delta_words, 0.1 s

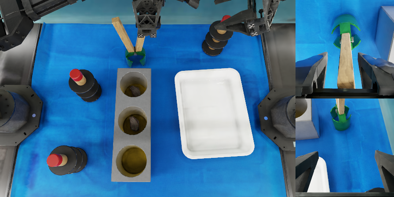R 174 410 342, -80 59 9, 12 1 99, 70. L -4 483 358, 2 100 -1, -2 -1 -100, 37. Camera 676, -1 96 29, 100 1 0

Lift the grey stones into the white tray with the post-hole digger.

R tipaway 0 L away 1 tipaway 0 open 1
